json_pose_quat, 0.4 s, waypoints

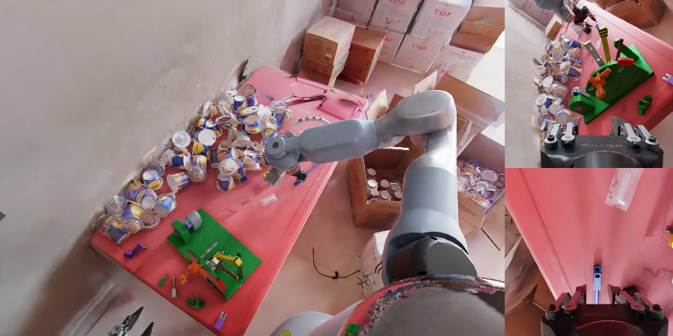R 352 -545 31, -7 -46 -89, 99 -17 0, 31. L 410 101 198, 29 -81 -50, -62 24 -75, 46. Camera 149 61 906, 34 -50 -80, -82 -57 0
{"right": {"position": [0.352, -0.545, 0.031], "rotation": [0.156, 0.742, 0.626, -0.182], "gripper": 0.031}, "left": {"position": [0.410, 0.101, 0.198], "rotation": [0.045, 0.367, -0.785, 0.497], "gripper": 0.046}}

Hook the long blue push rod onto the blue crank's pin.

{"right": {"position": [0.352, -0.551, 0.016], "rotation": [0.149, 0.740, 0.629, -0.187]}, "left": {"rotation": [0.044, 0.367, -0.785, 0.497], "gripper": 0.047}}
